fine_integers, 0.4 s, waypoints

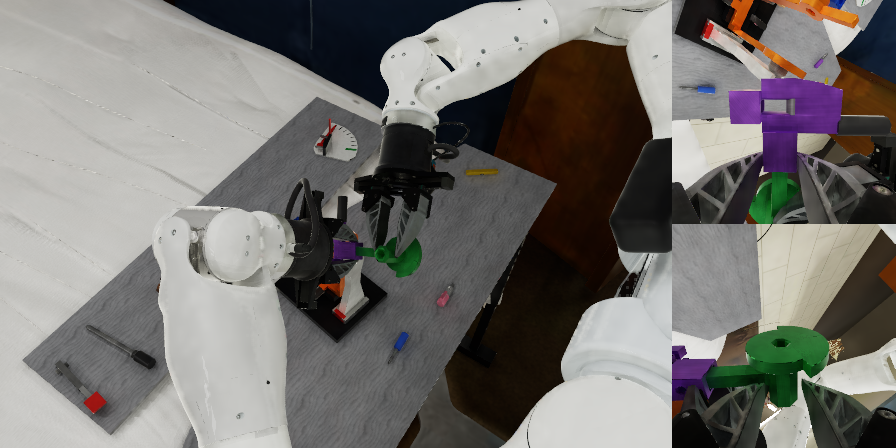R 310 40 434, -34 83 -43, -87 -10 48, 32. L 354 52 399, -25 -73 -64, 42 -67 61, 24. Camera 108 450 1038, 36 -52 -78, -82 -57 0
31040,3992,43381,-15487,18550,14492,3185,35394,5249,39936,22812,3803,-5154,2394

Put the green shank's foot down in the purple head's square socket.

31826,-2302,48583,-11729,17626,19298,3194,35402,5252,39953,22797,3818,-5154,0
